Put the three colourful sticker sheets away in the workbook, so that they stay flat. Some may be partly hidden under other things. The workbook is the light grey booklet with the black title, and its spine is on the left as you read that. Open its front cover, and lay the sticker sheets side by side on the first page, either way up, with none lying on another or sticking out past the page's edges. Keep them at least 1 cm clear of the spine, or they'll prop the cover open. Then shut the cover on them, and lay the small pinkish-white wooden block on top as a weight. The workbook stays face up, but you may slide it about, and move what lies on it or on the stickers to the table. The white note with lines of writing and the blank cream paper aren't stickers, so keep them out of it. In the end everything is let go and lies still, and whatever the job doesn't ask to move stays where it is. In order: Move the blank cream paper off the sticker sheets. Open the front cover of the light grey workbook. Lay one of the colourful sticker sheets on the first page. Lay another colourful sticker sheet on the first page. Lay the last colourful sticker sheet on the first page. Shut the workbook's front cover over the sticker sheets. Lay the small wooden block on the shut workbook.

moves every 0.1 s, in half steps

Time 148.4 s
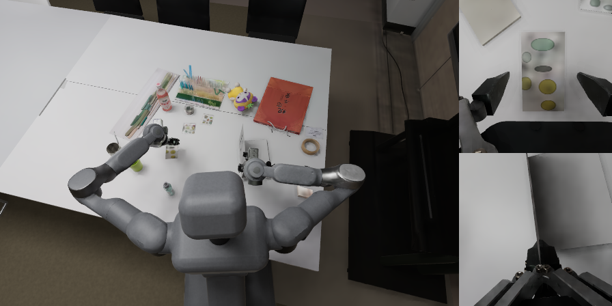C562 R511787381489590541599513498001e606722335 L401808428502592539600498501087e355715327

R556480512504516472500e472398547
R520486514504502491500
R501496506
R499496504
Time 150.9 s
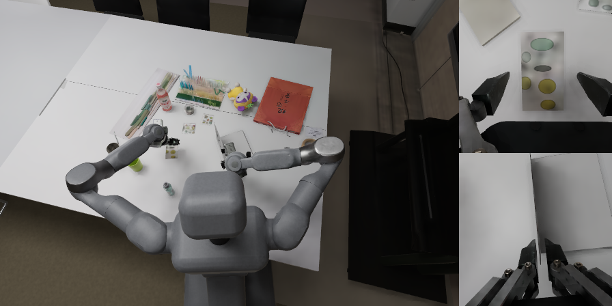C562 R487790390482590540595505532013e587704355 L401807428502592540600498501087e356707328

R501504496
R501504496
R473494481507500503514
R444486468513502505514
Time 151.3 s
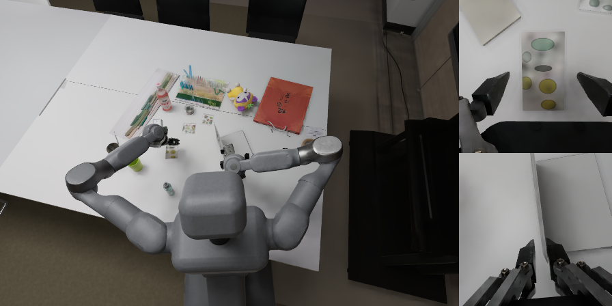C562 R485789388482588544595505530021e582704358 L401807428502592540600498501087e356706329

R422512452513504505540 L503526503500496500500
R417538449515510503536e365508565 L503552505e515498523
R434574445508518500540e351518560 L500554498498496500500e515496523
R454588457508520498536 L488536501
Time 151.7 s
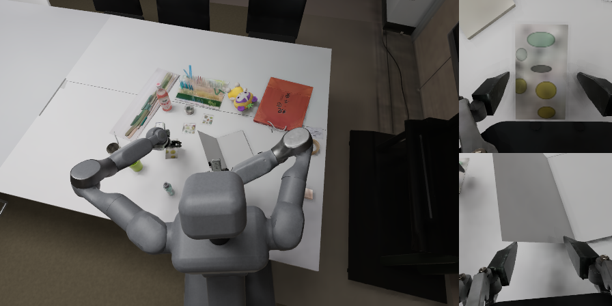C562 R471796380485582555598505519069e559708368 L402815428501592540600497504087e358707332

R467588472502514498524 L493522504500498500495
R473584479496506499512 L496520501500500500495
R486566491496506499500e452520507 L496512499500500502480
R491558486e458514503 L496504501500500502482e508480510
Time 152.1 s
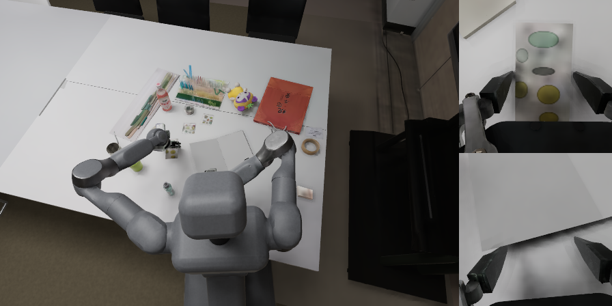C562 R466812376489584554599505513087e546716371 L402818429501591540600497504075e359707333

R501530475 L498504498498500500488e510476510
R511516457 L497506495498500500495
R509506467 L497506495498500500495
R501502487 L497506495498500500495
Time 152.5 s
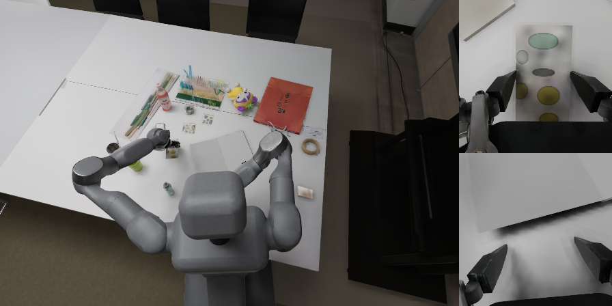C562 R467815371489583554599504513087e543717371 L402817429501591540600497504071e360704334

L497506495498500500505
L497506495
L497506495
L497506495
L497506495
L497506495
R512468508496494499500 L497468495
R526436515489486498500 L497432495
R555420537492484502500 L528414506502512502500
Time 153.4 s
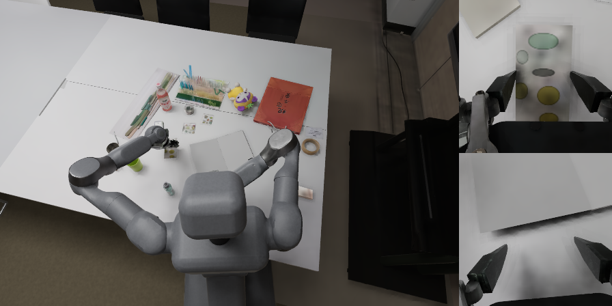C562 R471808372487587548598504520087e554711369 L402810428501592538600498503071e359701333

R580422546495486503500e648402455 L561420509504524499500
R607436548498488500500e659408432 L603454502502540500500
R619442553502488500500 L627480498502550500500e535472539
R627456543500492500500 L639496491502554500500e546474549
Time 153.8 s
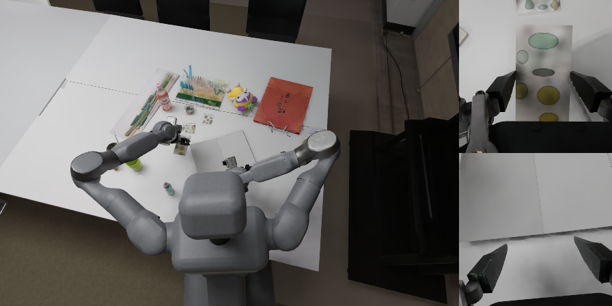C562 R491796380481588544595505532087e585696354 L425803428513592537596497473071e364696337

R626456541502492500500 L629496492500552502500
R627466527500492500500 L631498491500552500500
R627472519500494502500e630536330 L631496497502552500500
R629482500500496502500e612560313 L624498497500552502500e586456557
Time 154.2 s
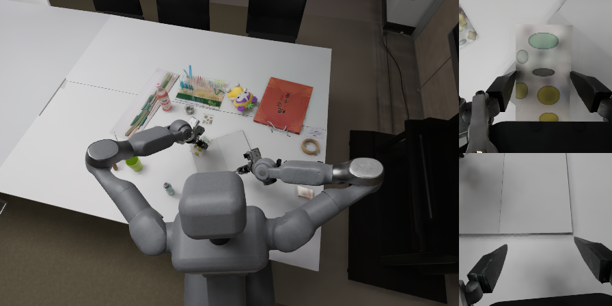C562 R516790385477588542591504541087e612698323 L454803425527592529578496437071e377692348

R628490488501498504500 L624498497500552502500e592464555
R628496476501498504500 L619500502502550502500
R582500480502502508500 L619506502502546502500
R575504479507504505500 L571504505502524500500
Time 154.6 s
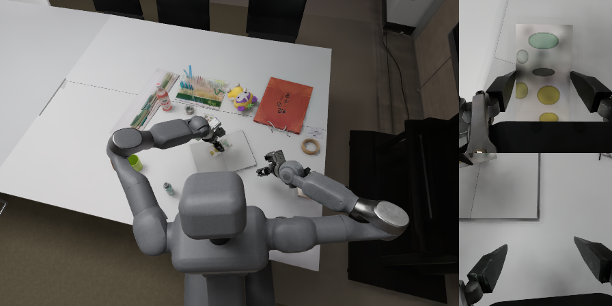C562 R536788382473586544590506543087e623709289 L480805422535592518552497415071e395688359

R552502484500498498500 L522496507502506500500
R598508470497494495500e493422405 L549508508502518500500e566476518
R637508461497490495500e479376378 L606522499500538500500e612486534
R659508458496490493500e468358376 L606522499503538503500
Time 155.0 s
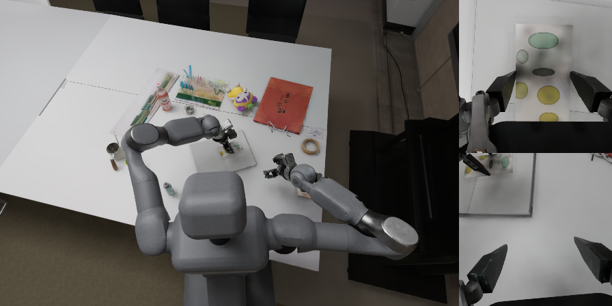C562 R546788379469584544588508547087e622703275 L496808421538592511535497406071e408687363

R660510456495492489500e459356400 L582520508502528502500
R604512471495500489500e473414453 L541512509502514500500
R536508488 L510502510
L494496512
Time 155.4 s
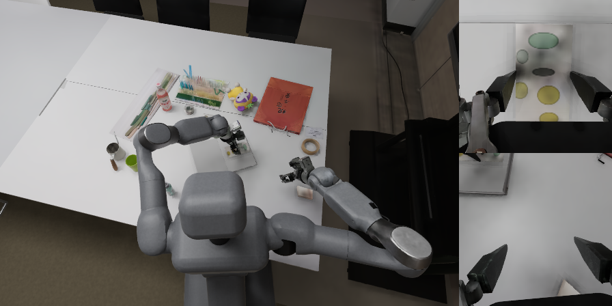C562 R563789375472586542588505548087e618688264 L504811421539592508526497404071e416690366

L496494509
L497494507
L497496507
L497496507
L497498505
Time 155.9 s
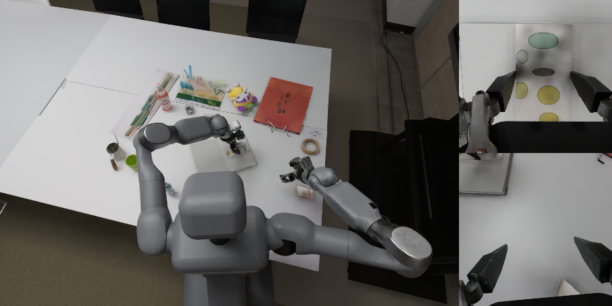C562 R563789375472586542588505548087e618688264 L504810421539592508526498404071e416690366

hold
hold
hold
L500510500
L500522502
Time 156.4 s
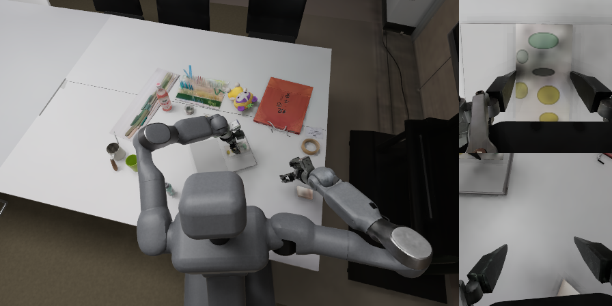C562 R563789375472586542588505548087e618688264 L504811422539592509527498404071e416690366

L500526500
L502520500
L502510500500500500514
L502506500500500500510
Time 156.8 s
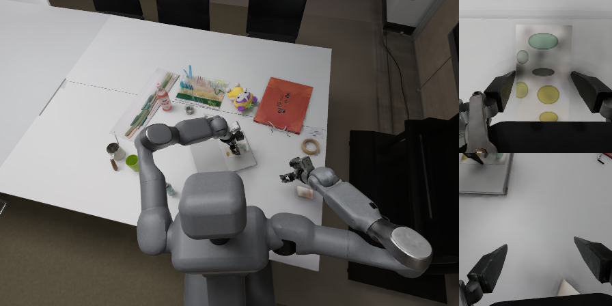C562 R563789375472586542588505548087e618688264 L503814422539592508527497404077e417692366

L502502500500500502507
hold
hold
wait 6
L500468500
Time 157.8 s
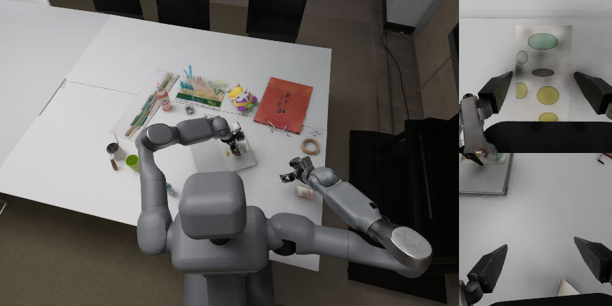C562 R563789375472586542588505548087e618688264 L503814422538592508527498404080e417691366

L500434500
L469430517500488498500
L433446531500474498500
L394476546500458500492
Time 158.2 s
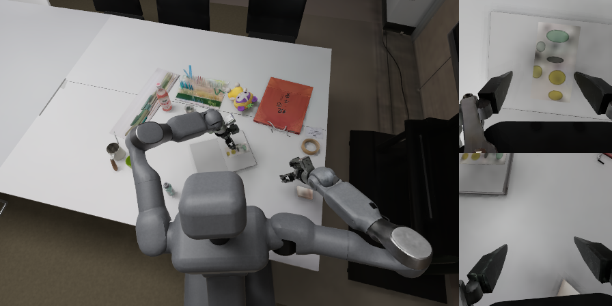C562 R563789375472586542588505548087e618688264 L493802427537592514540498409079e410685363

L382494551500452500492
L374506551500452500489
L374508551500452500493e451496480
L372508551500450498491e459494482
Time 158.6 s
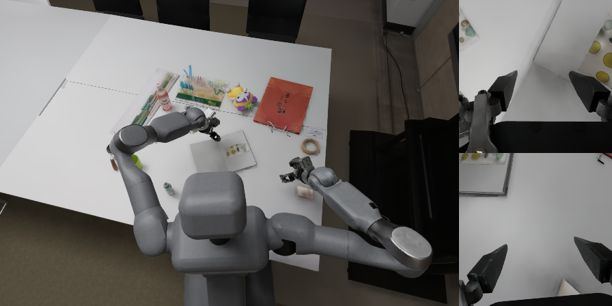C562 R563789375472586542588505548087e618688264 L467803439530592526570497429068e397685359

L370504560500450500494
L364504561500448502491
L368506558500448502494
L369508556500450500491
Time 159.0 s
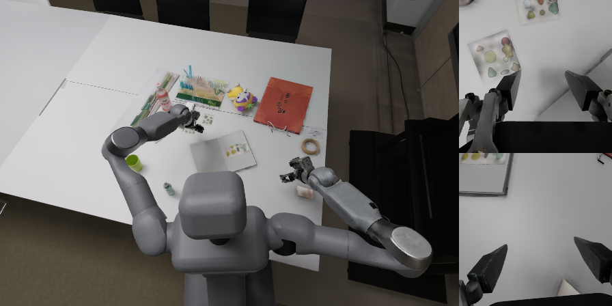C562 R563789375472586542588505548087e618688264 L440803451518592535592497460058e391687356

L368506558500450500494
L382504551500456500493e498510502
L401504545502462500495e507506505
L443502527503480503500
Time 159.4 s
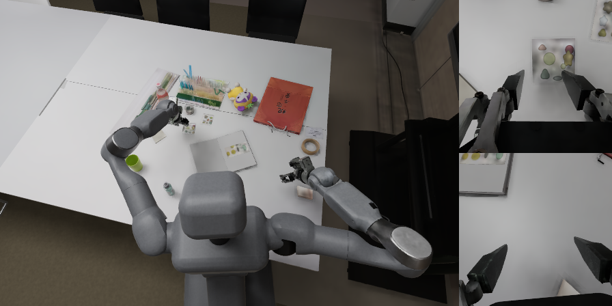C562 R563789375472586542588505548087e618688264 L418804460508592539599497488050e390689356

L482500510
hold
hold
hold
hold
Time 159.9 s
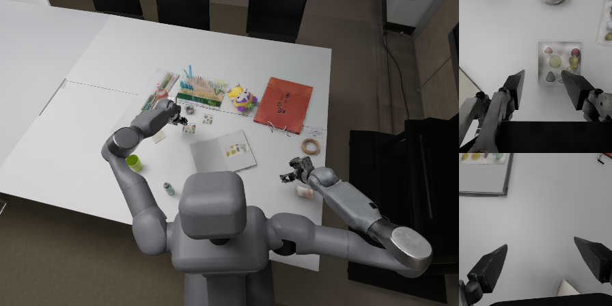C562 R563789375472586542588505548087e618688264 L417804461506592539599498489050e390690357

L500528510500500498486
L500554518500498500486
L498560517500498500482
L499548515500498500489
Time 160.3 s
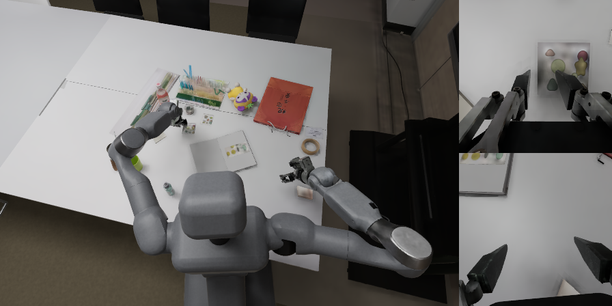C562 R563789375472586542588505548087e618688264 L417813463506592539599497490032e393696360

L494532512500498500494e526514515
L499526504e525504511
L495512503500500502471
L494506499500500502471
